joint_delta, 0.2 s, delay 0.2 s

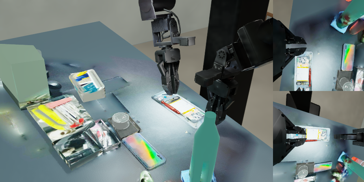R joints -29 -26 101 -108 -10 55 -1, 114 57 52, 9 40 -91, 98 13 16, 16. L joints 34 52 -29 -113 76 21 46, 89 266 39, 14 2 -99, 14 -99 0, 16. Camera 769 901 733, -43 -72 -54, -86 51 1

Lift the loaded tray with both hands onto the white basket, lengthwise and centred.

R526415544493551375441499 L478471484504491513521499
